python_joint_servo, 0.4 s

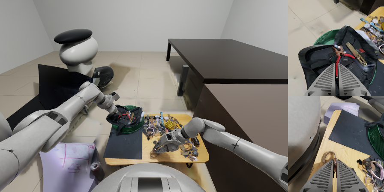R joints -29 -47 -47 -94 -10 -2 56, 438 -51 27, 8 57 -82, 93 25 27, 8. L joints 4 25 36 -54 1 46 -51, 691 207 90, 36 -33 -87, -68 -73 0, 7. Base. Camera 39 26 738, 81 0 -58, 0 -100 1
right.servo_j([-0.512, -0.813, -0.825, -1.644, -0.183, -0.037, 0.976])
right.gripper.move(0.008)
left.servo_j([0.062, 0.444, 0.631, -0.949, 0.017, 0.810, -0.886])
left.gripper.move(0.007)
base.move(0.000, 0.000, 0.000)

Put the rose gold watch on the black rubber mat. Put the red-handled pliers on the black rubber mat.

right.servo_j([-0.512, -0.824, -0.824, -1.665, -0.172, -0.053, 0.982])
right.gripper.move(0.000)
left.servo_j([0.062, 0.452, 0.628, -0.982, 0.017, 0.839, -0.893])
left.gripper.move(0.000)
